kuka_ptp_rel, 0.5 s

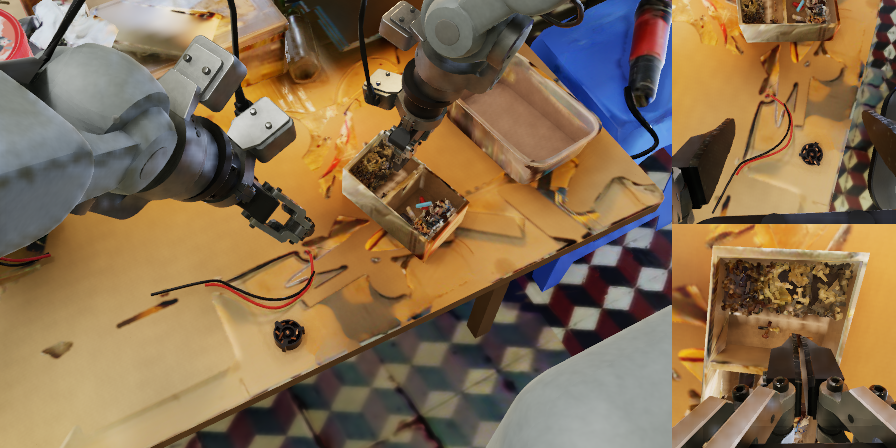R joints 47 75 -124 86 143 -24 11, 530 -120 56, 15 7 -99, 44 -90 0, 6. L joints -70 -48 121 -114 -90 19 18, 430 91 225, 16 -44 -88, -94 -34 0, 79. Camera 29 231 845, 48 -25 -84, -45 -89 0

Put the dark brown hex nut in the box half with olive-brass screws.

R: PTP_REL {A1 -3.51, A2 -1.54, A3 2.62, A4 -1.37, A5 -2.20, A6 0.19, A7 1.94}
R: GRIP(20.9)
L: GRIP(80.3)
